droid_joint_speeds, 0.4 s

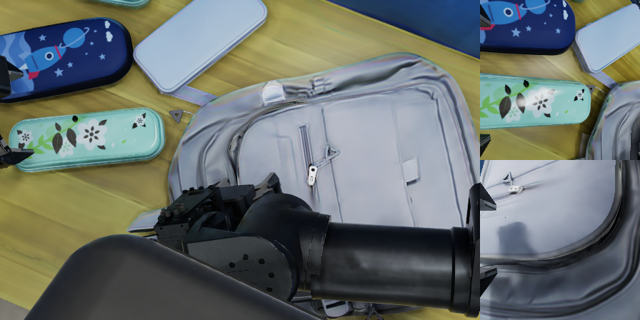R joints -52 -10 111 -104 74 -15 92, 251 45 84, 54 -9 -84, -45 81 -38, 61. L joints 54 37 22 -122 -5 22 -52, 207 360 84, 32 -41 -85, -81 -58 -2, 101. Camera 156 14 914, 15 7 -99, 43 -90 0

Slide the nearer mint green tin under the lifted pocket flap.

[0.01, 0.01, -0.06, 0.11, -0.10, -0.17, 0.18, 0.44, 0.07, 0.07, -0.01, 0.03, -0.05, -0.08, -0.03, 0.10]
